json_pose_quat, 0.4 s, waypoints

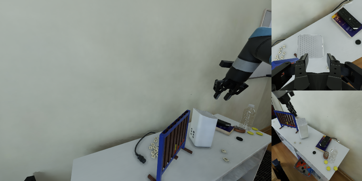R 437 -65 321, 36 -6 -93, -43 -90 -11, 41. Camera 111 525 503, 90 -34 -28, -36 -93 0
{"arm": {"position": [0.437, -0.065, 0.321], "rotation": [0.013, -0.956, 0.228, -0.186], "gripper": 0.041}}

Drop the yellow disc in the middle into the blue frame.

{"arm": {"position": [0.465, -0.269, 0.323], "rotation": [0.089, -0.879, 0.467, -0.037]}}
